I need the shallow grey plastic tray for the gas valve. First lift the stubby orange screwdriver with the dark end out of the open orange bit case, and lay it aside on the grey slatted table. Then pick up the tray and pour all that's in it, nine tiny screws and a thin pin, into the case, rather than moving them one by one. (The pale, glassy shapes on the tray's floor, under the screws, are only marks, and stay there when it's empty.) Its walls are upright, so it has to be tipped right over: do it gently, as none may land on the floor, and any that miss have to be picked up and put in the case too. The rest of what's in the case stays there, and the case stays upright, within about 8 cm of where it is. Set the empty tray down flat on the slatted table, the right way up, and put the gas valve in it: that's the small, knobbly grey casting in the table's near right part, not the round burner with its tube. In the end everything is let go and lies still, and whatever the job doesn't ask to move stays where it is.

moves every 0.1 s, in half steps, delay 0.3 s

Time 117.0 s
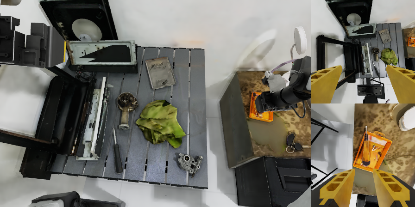C563 R596668328498597523600500507038 L441566309507587550599500487094

R506512513
R506506513
R506502513
R506500513
R504502511
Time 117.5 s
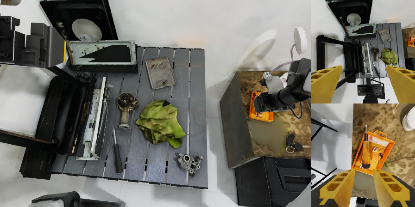C563 R597670328498597523600500508038 L441566309507587550599500487094

R505502509
R503502507
R501502504
hold
hold
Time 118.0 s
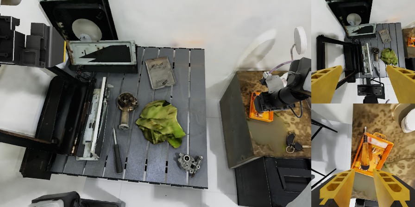C563 R597671330498597523600500509038 L441566309507587550599500487094

hold
hold
hold
R504524503500502500500
R507548505
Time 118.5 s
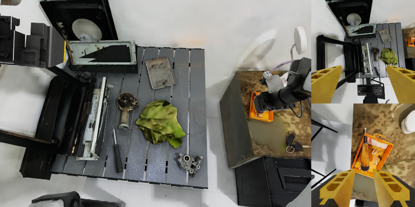C563 R597671330498597524600500509038 L441566309507587550599500487094

R504556503498504502500
R498550498495504503500
R499530504
R500518510
R499510506
R498506502
